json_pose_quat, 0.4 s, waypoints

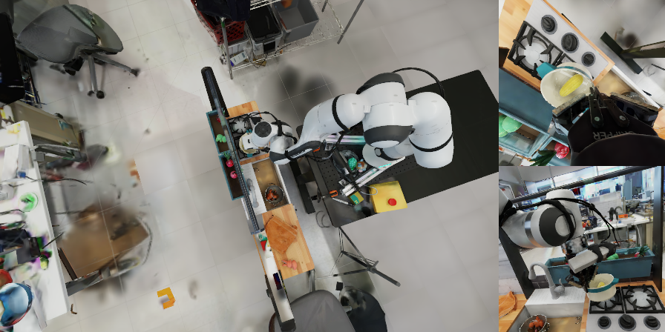R 594 -216 240, 1 -2 -100, -67 74 -2, 7. Camera 721 45 1360, -4 -15 -99, -96 27 0
{"arm": {"position": [0.594, -0.216, 0.240], "rotation": [0.002, 0.359, -0.933, 0.013], "gripper": 0.007}}

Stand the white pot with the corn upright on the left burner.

{"arm": {"position": [0.607, -0.227, 0.217], "rotation": [0.001, 0.362, -0.932, 0.000], "gripper": 0.000}}
